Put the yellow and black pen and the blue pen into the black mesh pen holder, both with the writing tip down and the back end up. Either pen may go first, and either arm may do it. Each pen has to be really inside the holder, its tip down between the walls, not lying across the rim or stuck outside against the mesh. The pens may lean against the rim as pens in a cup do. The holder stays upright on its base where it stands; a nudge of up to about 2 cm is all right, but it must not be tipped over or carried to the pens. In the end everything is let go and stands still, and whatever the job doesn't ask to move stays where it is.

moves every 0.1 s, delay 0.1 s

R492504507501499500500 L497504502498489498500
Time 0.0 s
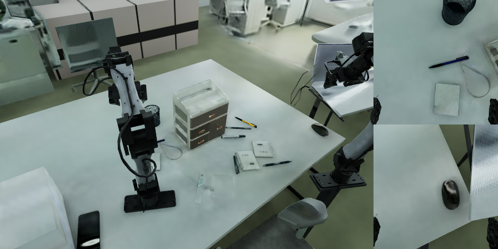C540 R662632473494588547599499515094 L444634442496589545599497514094

R483508515502497500500 L493508503497477497500
R466517521501493500500 L494516507495469495500
R455524526500490500500 L497522510493466495500
R446532528498488499490 L500529513492463495495
R442536528498487499490 L501531514491461495495
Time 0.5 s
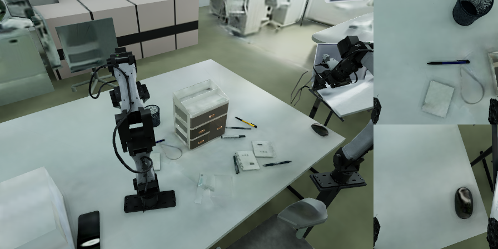C540 R647640478487589543596500529090 L445640445490593536590493543092

R440537527498487498487 L501531514492459496491
R439537527499487499492 L501530514493458497493
R438535527501488499488 L502529513493458498490
R438534527502488499491 L502529513493458498493
R437535526502488499487 L503529512492458498490
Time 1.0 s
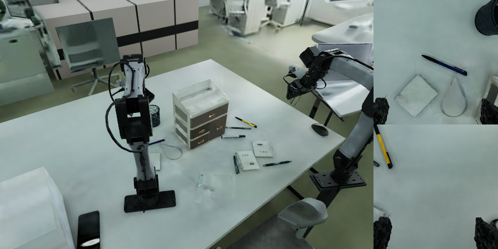C540 R621657485480592533586500551069 L448653452483597517561497579077

R437535525501488500492 L505528510492459499493
R437536524501488500488 L506526510493459500490
R436533524502487501491 L508526507492459500493
R441530521503488501492 L508527505491458500490
R446528518503489501500 L509528503490458500493
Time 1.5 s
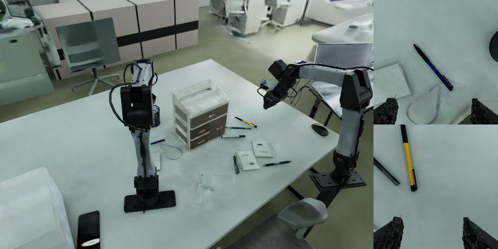C540 R597676491478595524576501565051 L452667459483599499517504599062

R459522514503491501500 L512529501489460501490
R468516511502493501500 L515530500488461501493
R481506509502495501500 L518528498488466501495
R487499508503496501500 L518525495488471502500
R492495506503497501500 L516518491489479502500
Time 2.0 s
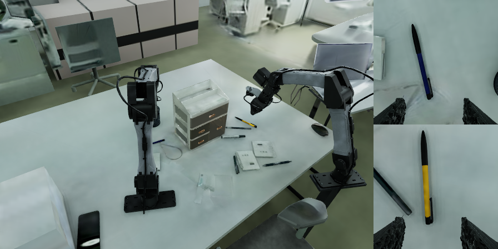C540 R587685493477595522571501570050 L456681464486598483473513596051

R492495505502497501500 L514512489490485502500
R493495505502498501500 L509505488491491501500
R493495505502498501500 L506500488492494501500
R495498502 L503498487492497500500
R497501501 L503497486492498500500
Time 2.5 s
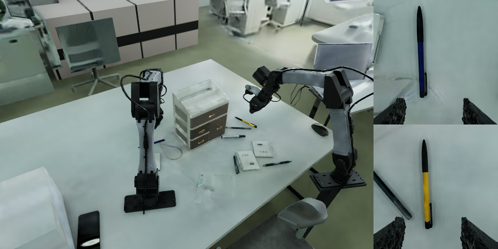C540 R586683495476594524570500571050 L459685465487597480461514591051

R499503500 L503498486492499500500
L503498486492500500500
L502498487492500500500
L502498489494500500500
L501498492496500500500
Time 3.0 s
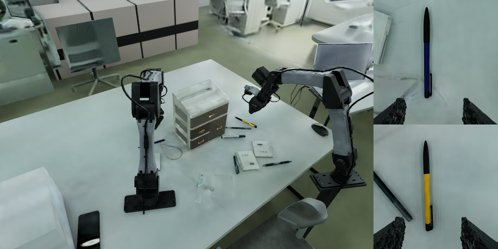C540 R585683494476594523570500572050 L459684463487596475461518590051

L500499495
L500499497
hold
hold
hold
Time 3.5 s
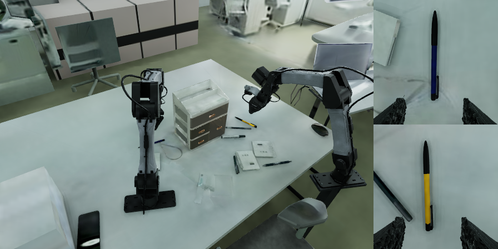C540 R585683494476594523570500572050 L459684462487595473461521590051

hold
R492501507502499502500 L501506506505500500495
R483503513504498503500 L502512512509500500495
R475514518504497504490 L502523509509501500488
R470526518504497503490 L502528506510501500491
R475539512501497501487 L500533501508500500485
R481546508499497500492 L499533499507500500489
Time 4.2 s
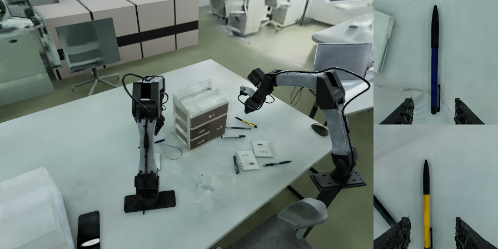C540 R578691499474593525568499573037 L460695458487595470461523589033

R489540505499498500495 L498528502506500500493
R493532504500499500500 L497523504506500500500
R495522501 L497517505505500500500
R498520498499499500500 L496516502503500500500
R500518495 L496511502
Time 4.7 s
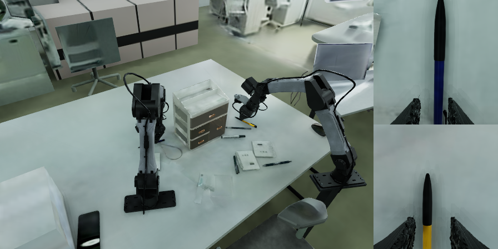C540 R575701502474593525567499574033 L460704456487595471461523589026

R502517494497499498500 L496508503
R502514494497499498500 L497506503
R502511494 L497506503
R502510494 L497506502
R502509494 L497505502
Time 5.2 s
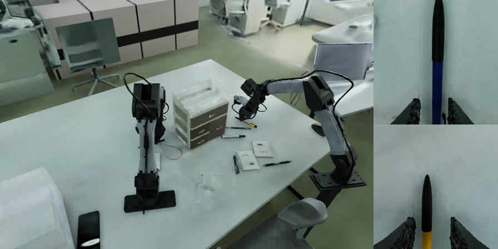C540 R575703502474593524567499574032 L460705456487595471461522590026

R502509494 L498505502
R502508495 L498505502
R501507496 L498505501
R501503498 L498505501
R501503498 L498505501
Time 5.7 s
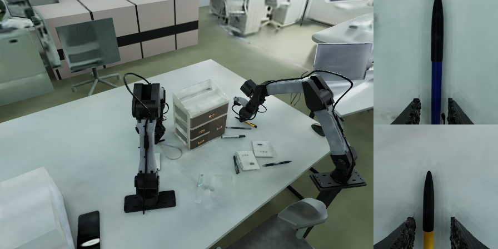C540 R575704501475594524567499575032 L460705456487595472461522590026

R500503498 L498505501
R501503498 L498505501
R501503498 L498505501
R501503498 L498505502
R501503498 L498505501
R501503498 L498505501
R501503498 L498505501
R501503498 L498505502
R501502498499501500467 L498503501501500500475
R501501498499501500467 L498501501501500500475
R503501498499501499488 L499500499500500500492
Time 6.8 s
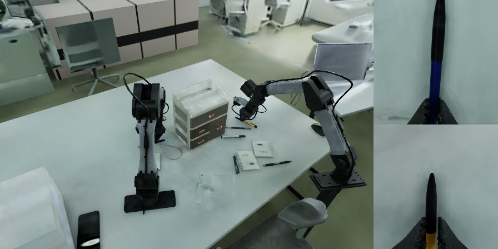C540 R575704501473594523566500575008 L460705457487595473461520590008

R504501499500501499493 L499499499500500500493
R503499500500501499493 L498497502501500500493
R502497501500501499493 L498496504502500500493
R501478500500505502493 L502486504501501497493
R499459500499510504493 L506476505499502493493
R494448494495519509493 L507460514506500485493
R487436490492528515493 L507446522511498478493
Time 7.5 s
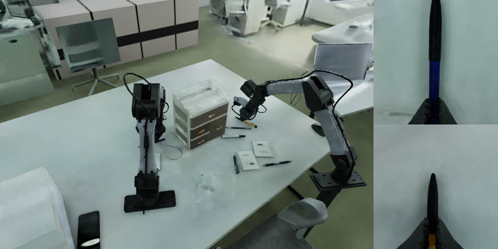C540 R575704499475595521570503571008 L461703459491596475463521591008

R474437472488532518493 L506443527515495472493
R464439455485533520493 L507439531518495469493
R462440444481533519493 L512440533519495467493
R468447438476533518493 L518443533517495465493
R481451441472534515493 L520436533518495466493
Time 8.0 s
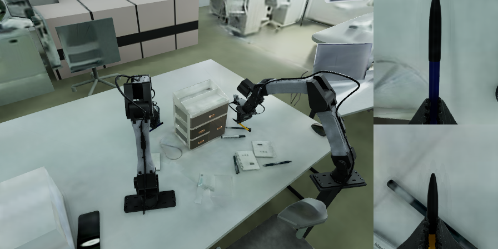C540 R565696484467594512585525546008 L460690471522597492459517590008

R491453442470535512493 L520431534518494466493
R494448442468533511493 L517424535520494467493
R493444441468532511493 L515420536522494468493
R485439436467528512493 L509425540524495469493
R478436431466525513493 L504431544525496469493
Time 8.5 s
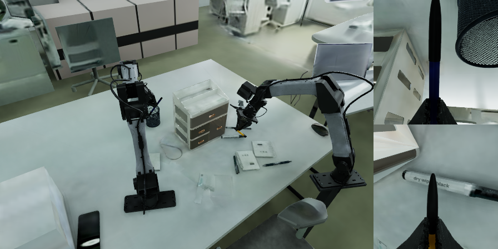C540 R559688459456589488590543496008 L463661488556579524455504589008

R472437430467521513493 L500457543520498471493
R470438432468519512493 L497479543516500473493
R470443440473516511493 L497494535512501479493
R470445448477513510493 L498498529510501483493
R477451462483510509493 L500490518509501489493
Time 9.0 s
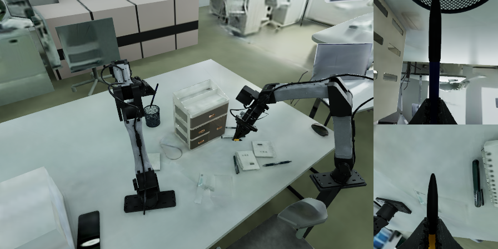C540 R550679431448578465584540464008 L460659501573559535453506588008

R482456473488508509493 L501481512509501492493
R489460487494506508493 L501478509509500495493
R492462496497505508493 L501479508508500496493
R494462501500504509493 L500482507507500496493
R494462502501503509493 L500482505506500496493
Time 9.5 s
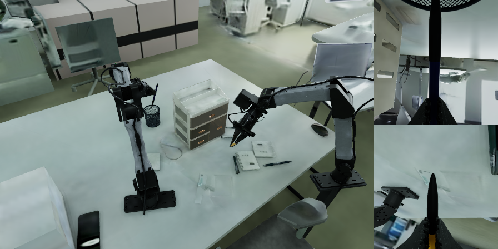C540 R546677424446574459582535455008 L461659503576555536454506589008

R495463502501503509493 L500484505505500497493
R496463502502502509493 L500488504504500498493
R496466502502502508493 L500494502
R496474502502501506493
R497486502501501504493
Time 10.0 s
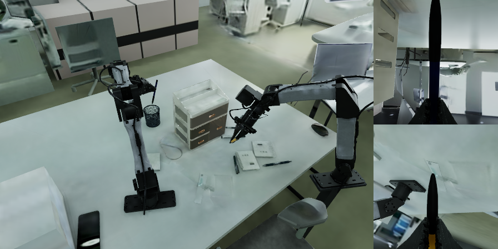C540 R546670424441571461579540454008 L461654504577550539454503589008

R496494502
R497497502
R498497501
R498498501
R499498501
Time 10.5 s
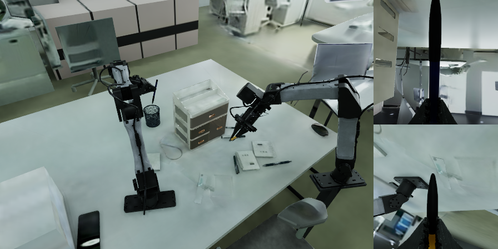C540 R545668424440570461578542454008 L461654504577550539454503589008

hold
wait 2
L498500501504500502493
L496497503509501504493
L494511501508501504493
L494520497507501503493
